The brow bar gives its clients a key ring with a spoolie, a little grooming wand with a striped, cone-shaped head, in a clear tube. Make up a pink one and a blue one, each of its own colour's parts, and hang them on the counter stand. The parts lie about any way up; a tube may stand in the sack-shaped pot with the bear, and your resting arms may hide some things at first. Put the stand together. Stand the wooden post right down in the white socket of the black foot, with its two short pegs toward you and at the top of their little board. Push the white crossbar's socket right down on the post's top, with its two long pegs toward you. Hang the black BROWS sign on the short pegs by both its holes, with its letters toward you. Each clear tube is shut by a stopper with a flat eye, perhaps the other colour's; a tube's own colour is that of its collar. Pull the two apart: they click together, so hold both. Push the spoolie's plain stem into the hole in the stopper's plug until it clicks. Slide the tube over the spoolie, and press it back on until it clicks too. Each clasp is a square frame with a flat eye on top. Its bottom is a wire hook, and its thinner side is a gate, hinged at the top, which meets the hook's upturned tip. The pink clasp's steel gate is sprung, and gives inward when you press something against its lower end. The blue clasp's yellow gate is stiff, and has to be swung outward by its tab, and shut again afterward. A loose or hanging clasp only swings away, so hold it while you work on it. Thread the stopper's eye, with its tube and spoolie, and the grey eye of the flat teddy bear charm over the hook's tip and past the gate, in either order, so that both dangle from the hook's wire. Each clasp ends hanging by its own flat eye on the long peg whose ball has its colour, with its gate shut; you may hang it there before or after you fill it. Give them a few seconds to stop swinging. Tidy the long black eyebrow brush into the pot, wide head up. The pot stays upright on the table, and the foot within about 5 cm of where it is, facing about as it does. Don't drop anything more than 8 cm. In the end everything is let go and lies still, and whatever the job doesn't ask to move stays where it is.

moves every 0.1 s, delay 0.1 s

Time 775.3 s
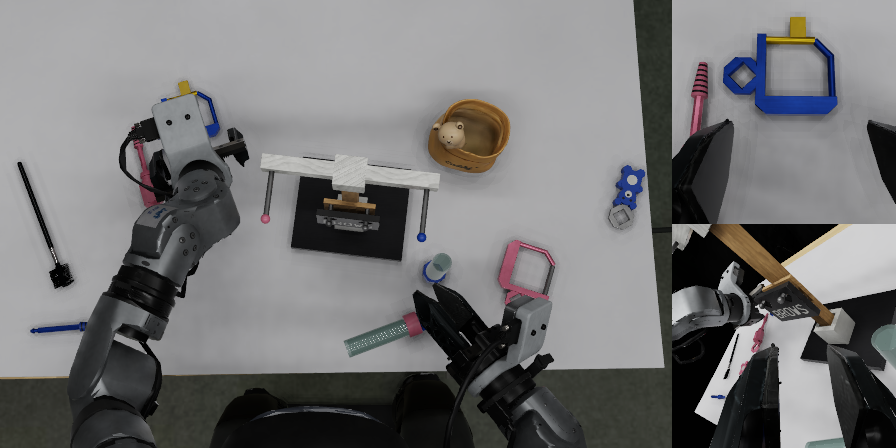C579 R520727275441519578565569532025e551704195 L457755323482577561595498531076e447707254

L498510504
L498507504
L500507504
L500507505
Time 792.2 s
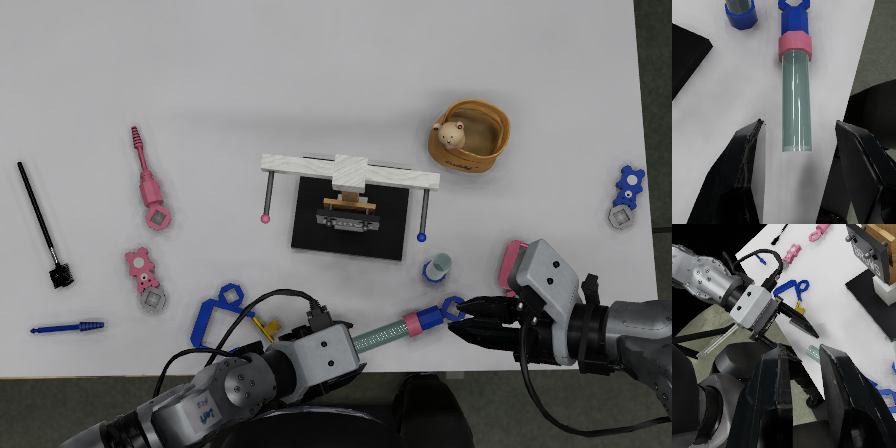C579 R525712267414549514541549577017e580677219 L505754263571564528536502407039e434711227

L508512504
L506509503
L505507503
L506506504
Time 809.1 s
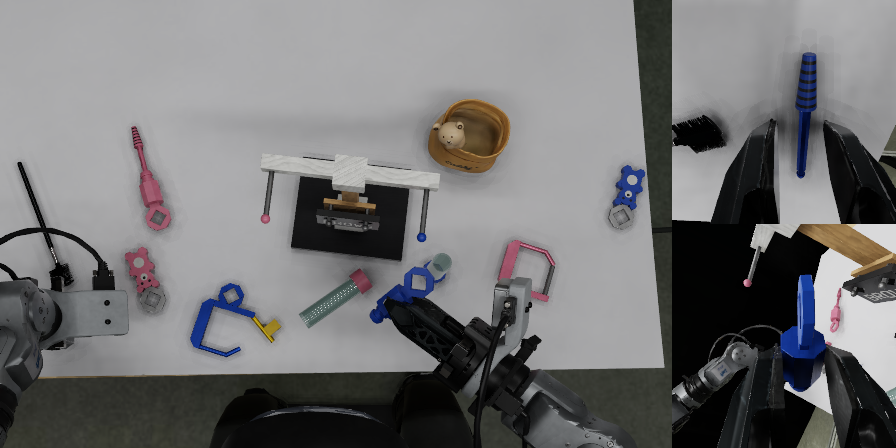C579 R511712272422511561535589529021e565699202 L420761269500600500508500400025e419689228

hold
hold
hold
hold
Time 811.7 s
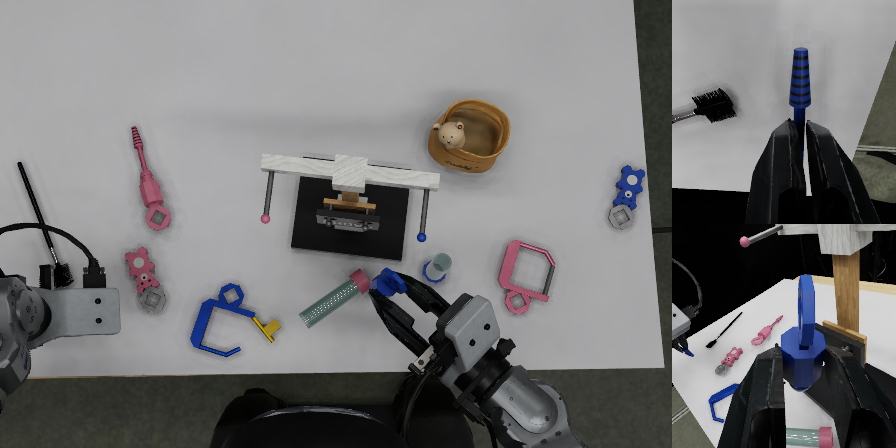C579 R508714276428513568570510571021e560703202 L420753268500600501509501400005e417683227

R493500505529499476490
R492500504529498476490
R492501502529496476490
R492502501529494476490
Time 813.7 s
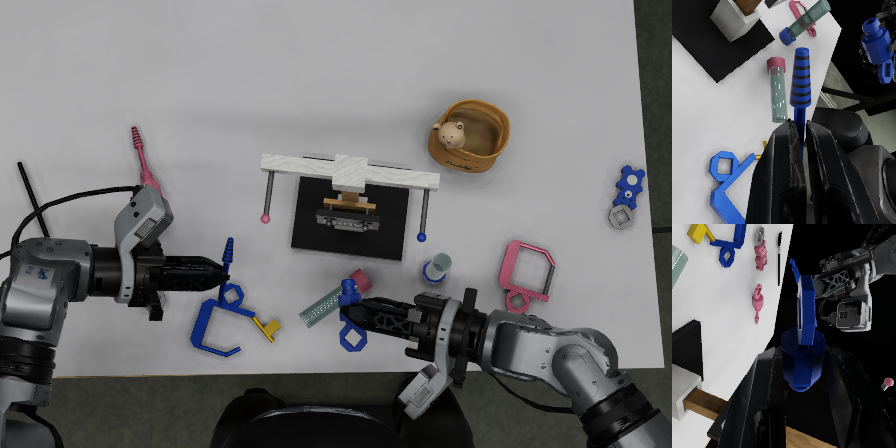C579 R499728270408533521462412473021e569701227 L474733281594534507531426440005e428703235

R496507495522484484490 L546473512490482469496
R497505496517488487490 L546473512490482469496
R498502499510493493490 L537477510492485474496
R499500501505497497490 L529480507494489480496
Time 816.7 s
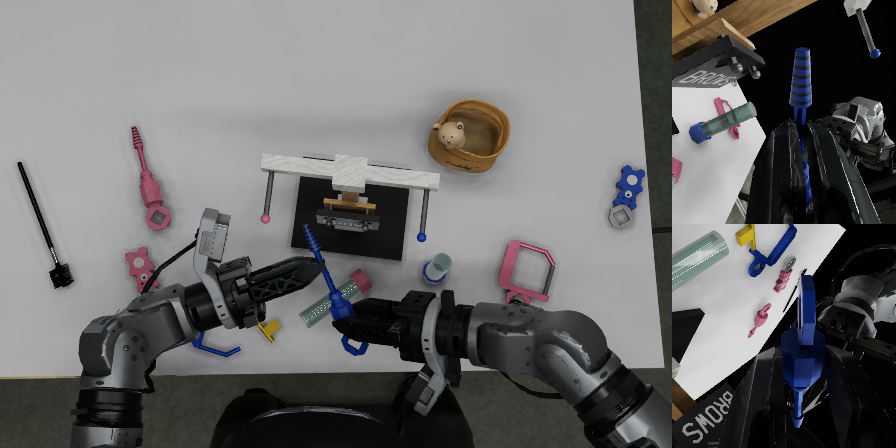C579 R498731268412545515455428448021e570699231 L495725281594493532507409459005e444717225

L501502499
L500502499
L500502499
L500502499
hold
R500499500 L501503498
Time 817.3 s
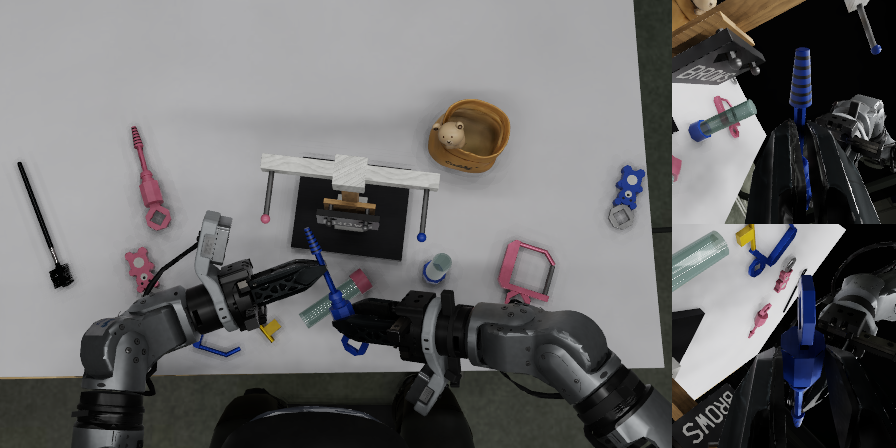C579 R498731268412545515454428448021e570699232 L496725281594493532507409459005e444717225

R500498501 L502504496
R499497502 L503505494499500500496
R499497502501500501490 L503505493
R499495503 L503505493498501501496
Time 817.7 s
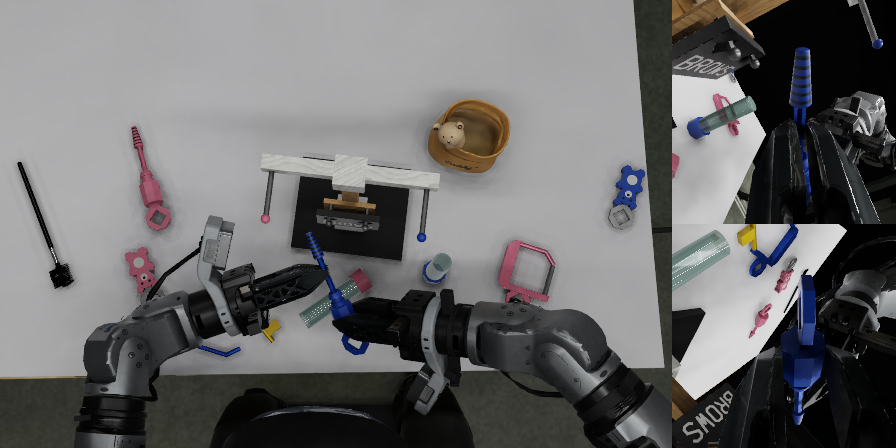C579 R498731268412546515454428448021e570699232 L496726279594492532507409459005e444717223

R498493506502501503490 L504506492497502501496
R499494505502501503490 L503505494497502501496
R498493507503502503490 L503506493497502501496
R498491509504502503490e503495504 L504507492497502502496
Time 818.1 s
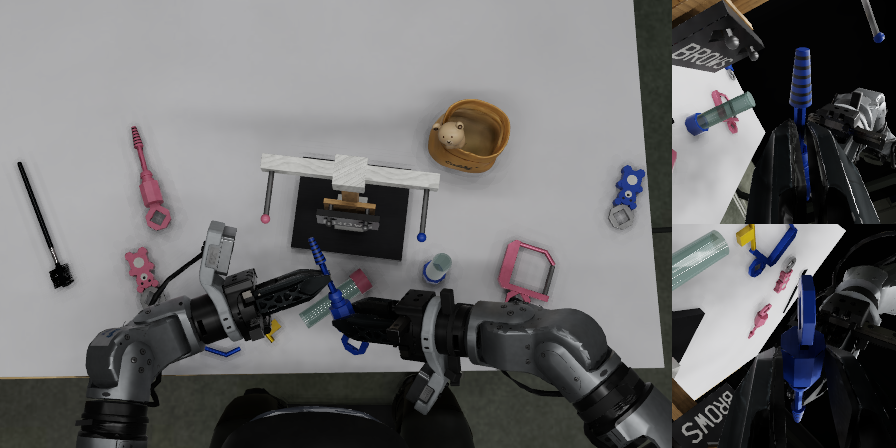C579 R498731268412545514455428448021e570699232 L497726279594492532506409459005e444717223

R498491509504503503490e503495504 L503507492497502502496
R498491509503502503490 L503507493496503501496
R497491509503503504490 L502506493496503501496
R497491509503502503490 L502506493496503501496
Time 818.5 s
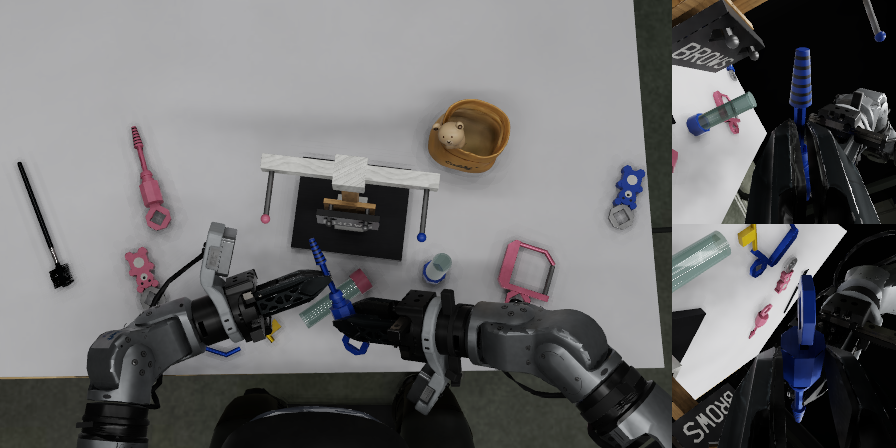C579 R498731268412545514454428448021e571698233 L497726278594492533507409459005e444717222

R498491509503503503490 L503506493496502501496
R498491509503503503490 L503506493496502501496
R498490509503502504490 L503506493497502501496
R498490509503502504490 L502506493497503501496
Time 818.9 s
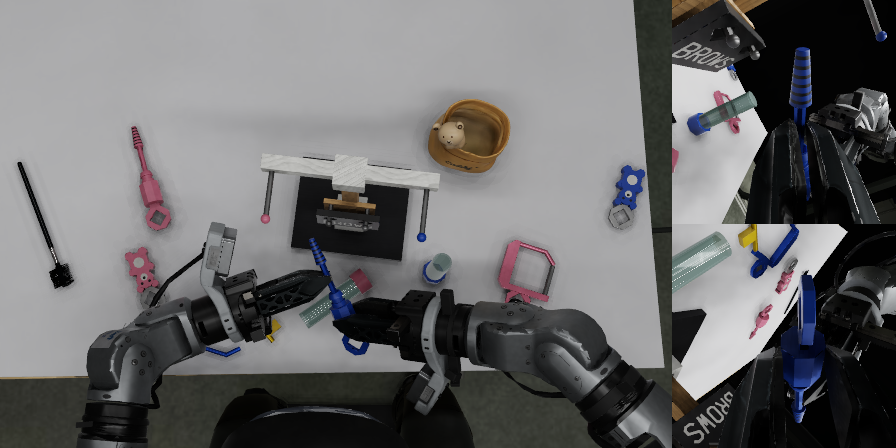C579 R498731268412546514454428448021e571698233 L497726278594493533507409459005e444717222

R498490509504502504490 L502506493496503501496
R498491509504502503490 L503506493496503501496
R498493507503502503490 L502505495497502501496
R499495505502502502490 L501504497498501501496
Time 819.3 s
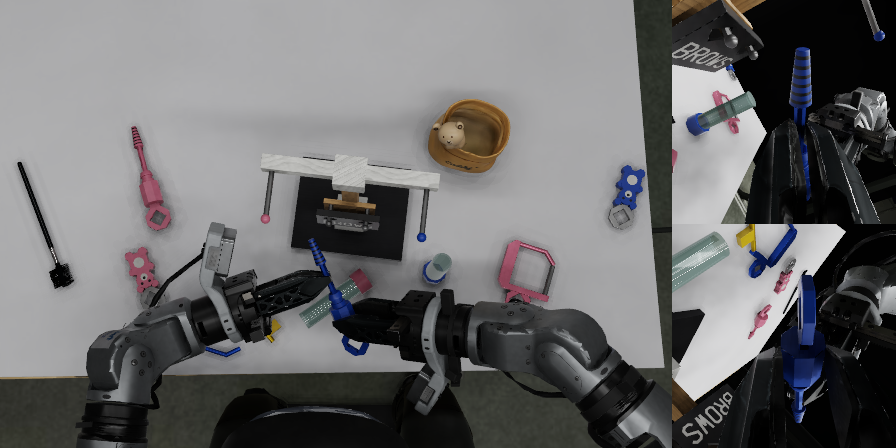C579 R498731268412545514455428448021e571698233 L497726278594493533507409458005e444717222

R499496503501501501490 L501503498
R500498501 L500502499499500500496
R500499499500500501490 L500501500
L500500500
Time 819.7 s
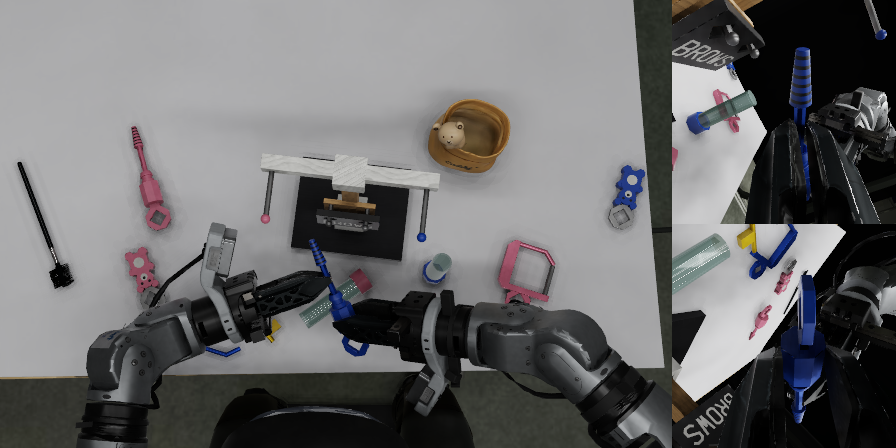C579 R498731268412545514454428448021e571698233 L497726278594493532507409459005e444717222

L500501500499500500522
L500500500500500500522
L500500500500500500516
hold
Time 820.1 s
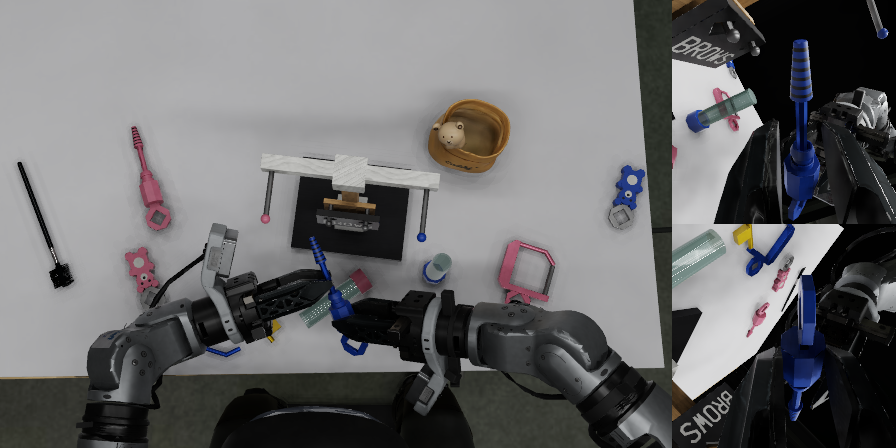C579 R498731268411544515455427448021e571698232 L497726278594493532507409459025e444717222

hold
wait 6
L492501498
L484503494
L477504493
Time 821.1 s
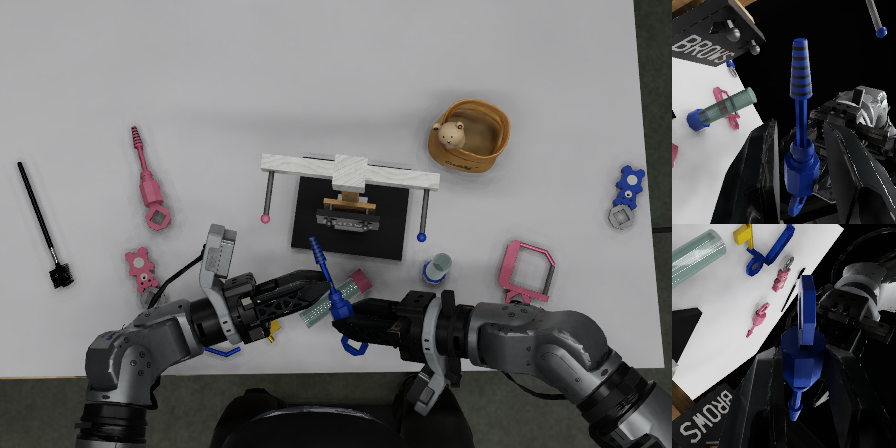C579 R498731268411544515455427448021e571698232 L495727277595493531507409459025e443717221

L475503493
R505498500497505503490 L483502496
R510495501494510505490 L491501499
R518489504489519511490 L497500501
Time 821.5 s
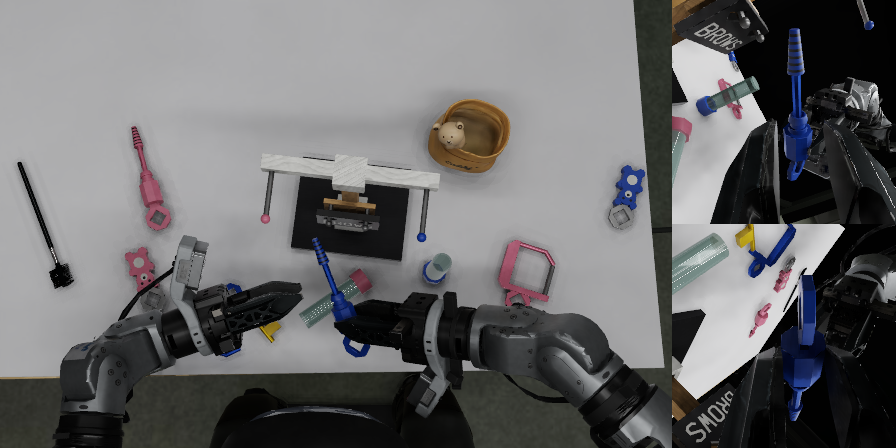C579 R501731267411542519454423456021e572696228 L489727275595493531507409459025e440715220

R523485506487524514490 L498501501
R527484508485528516490 L498501501
R527481509486529517490 L498502501
R527481510485529517490 L503501498502499507513
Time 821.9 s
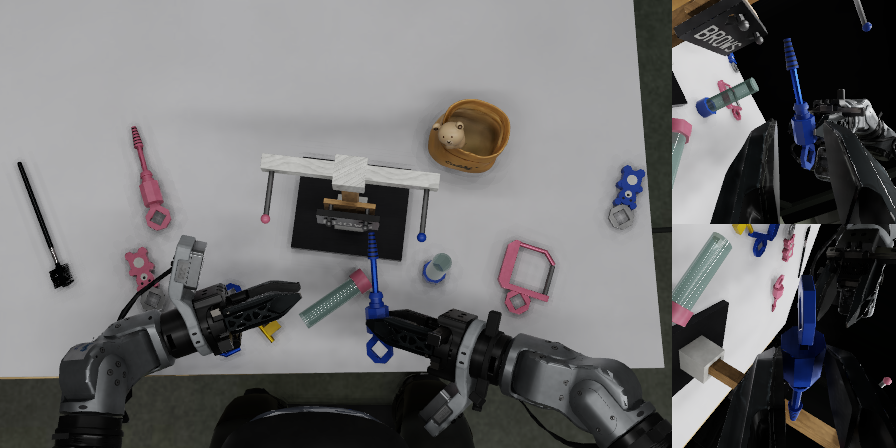C579 R509728268414535538457412483021e574693218 L489727275595493532507409459025e440715219

R528482509485529517490e504482474 L509502494504500513513
R528485509484528518490 L519499489509501522508
R528488508484527519490 L525498486513502528500
R527491509483525522490 L529497484515503531500
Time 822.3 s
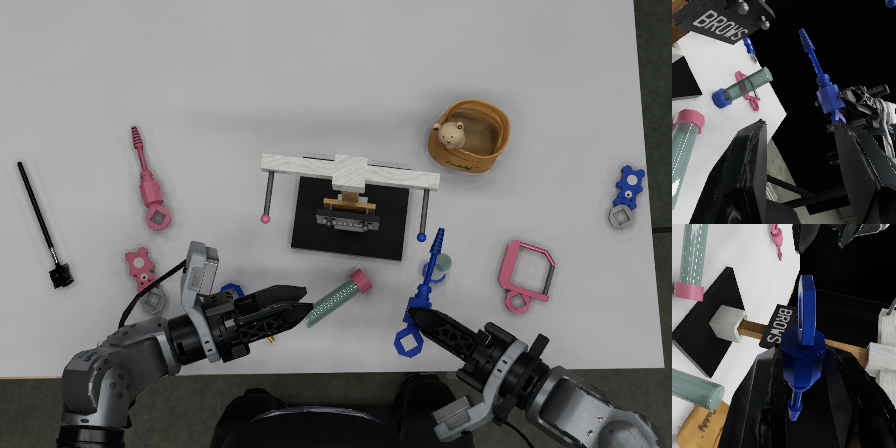C579 R519723270425529559474404513021e575688209 L493728272594512532527416453038e440715216

R528494509482523523490 L530498483516503532500
R527501508482520526490 L532502486518503531500
R527505507482517528490 L532506490520503530500
R525509507482515531490 L535514501524504525500
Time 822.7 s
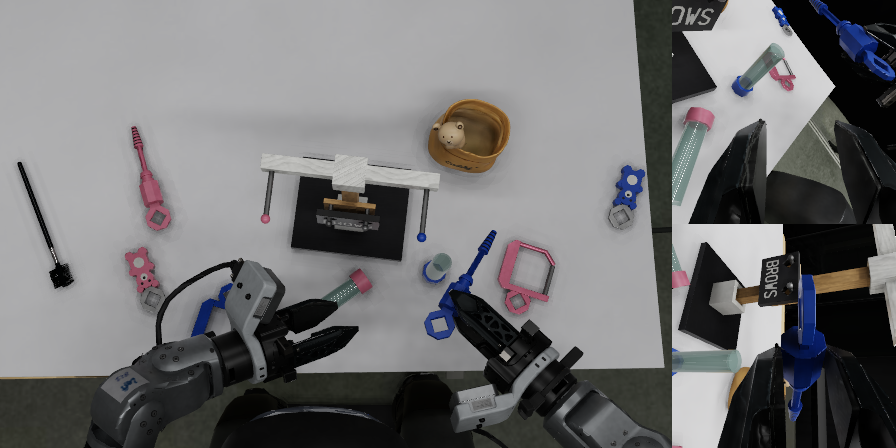C579 R528722273434521572507406534021e575686207 L503729268585540535553443437038e443716216

R523511506481513532490 L536521510528506521500
R519511504484511527490 L537530523532507514500
R516509502487509522490 L537536529534509510500
R509506500492506513490 L532532526529509506500
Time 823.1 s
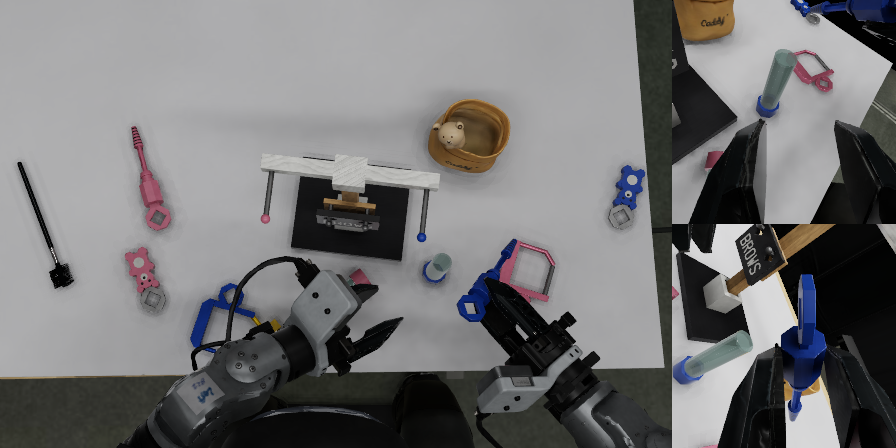C579 R535725276438514577540421546021e575689209 L514739276578543545557480420038e446718223

R504504499496503507490 L527525519524508504500
R501503498498501502490 L516513509514505501500
R501502498 L509504503507503500500
R501502498 L505498499503502499500
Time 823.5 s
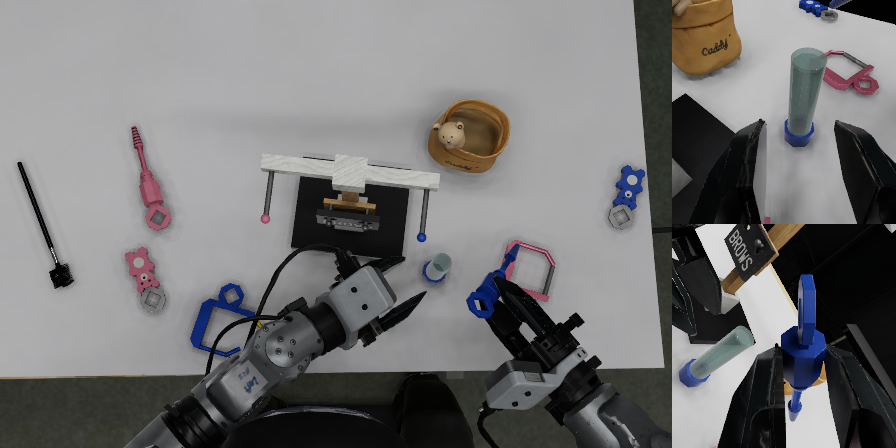C579 R535725276440513579545424547021e574690209 L519746281579537548553498415038e449719227

R501502498 L505496499
R500502498 L505496499
R500502498 L505496499
L504497500
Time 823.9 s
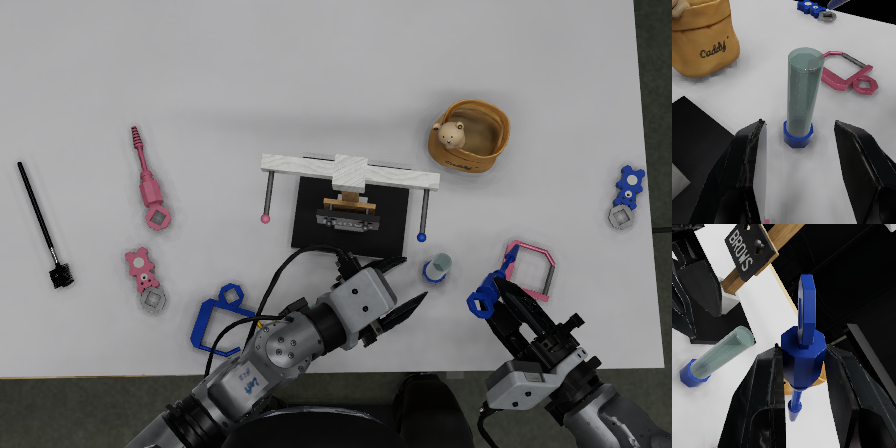C579 R536726276440513579545425547021e574690209 L520746281580536548552499414038e449719227

L503498500
L501499500
hold
hold
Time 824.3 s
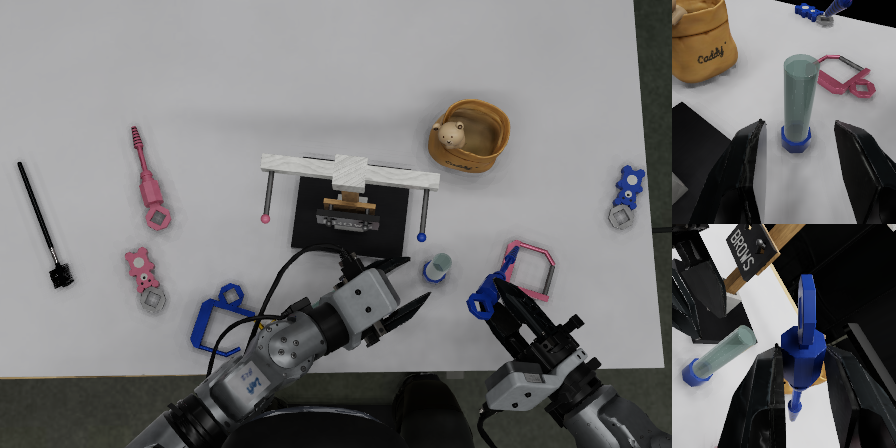C579 R536726276440513579545425548021e574690209 L521745281581535548551499414038e451719228

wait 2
L506503503
L511506506
L513508506
L510508505
L507506503
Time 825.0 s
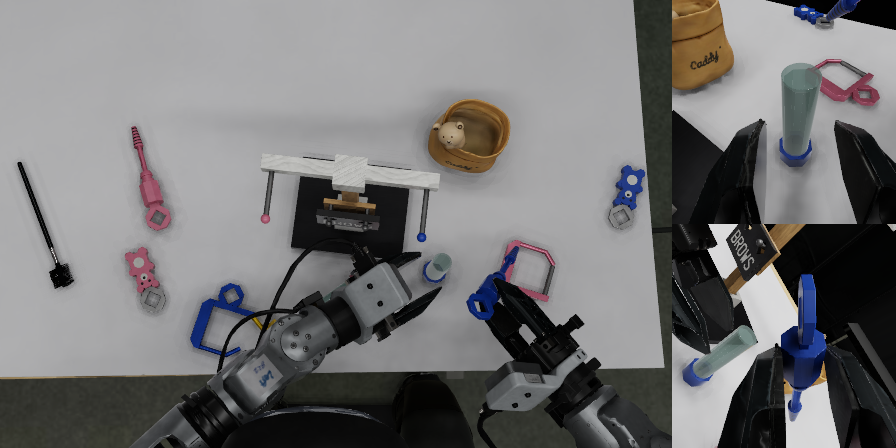C579 R536726276440513579545425548021e574690209 L525747283581535547551499414038e453720230

L506504503
L506503503
L507503504
L507503504
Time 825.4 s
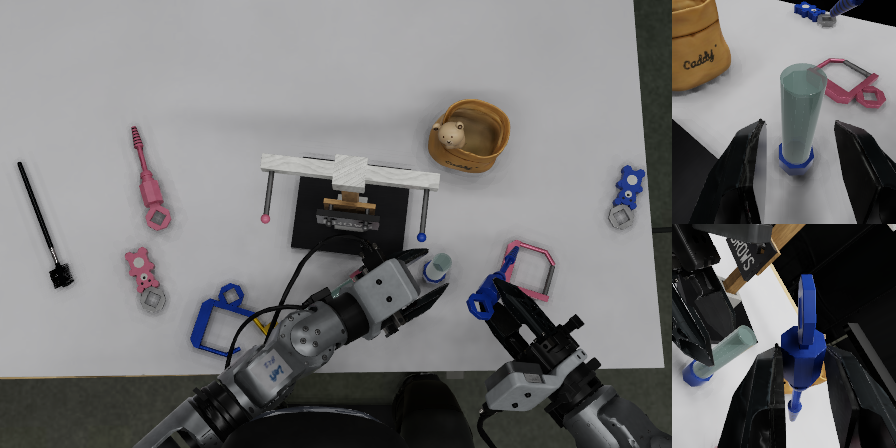C579 R536726276440513579545425548021e574690209 L527748284581535548551499414038e456720231

L506503503
L504502502
L502500501
L502499501501500500462
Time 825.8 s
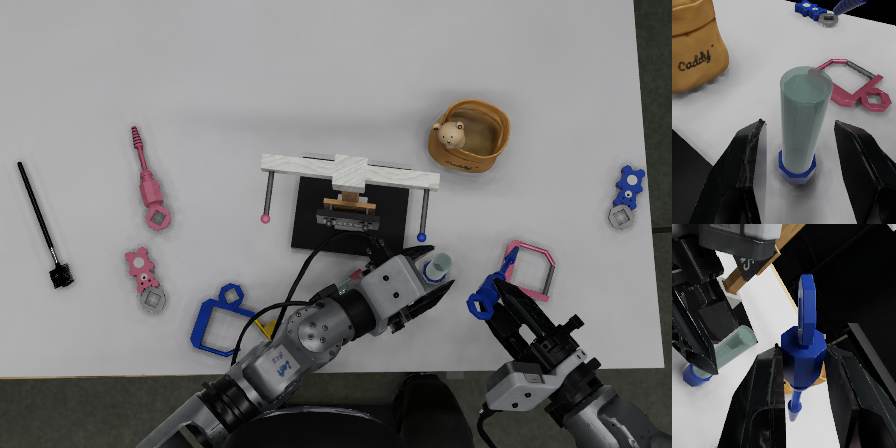C579 R536726276440513579545425548021e574690209 L528749285580536548551499414038e457720232

L502499500501501500462
L502499500501501500476
L501499500500500499481
L500499500500500499481
